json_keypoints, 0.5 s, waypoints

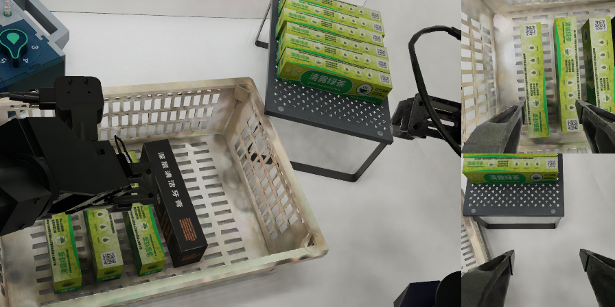R 221 -246 267, 59 -16 -79, -26 -97 0, 69. L 203 182 138, 39 4 -92, 7 -100 -2, 52. Camera -118 201 713, 54 -31 -78, -18 -95 26
{"right": {"points": [150.4, -227.1, 362.4, 232.5, -203.2, 267.2, 209.6, -289.2, 267.4]}, "left": {"points": [157.2, 177.2, 248.8, 205.9, 146.3, 137.6, 200.9, 217.8, 138.7]}}

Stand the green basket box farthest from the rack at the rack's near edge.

{"right": {"points": [150.4, -227.1, 362.3, 232.5, -203.1, 267.1, 209.6, -289.1, 267.3]}, "left": {"points": [153.7, 188.5, 189.7, 201.5, 165.7, 76.2, 190.8, 236.7, 80.2]}}
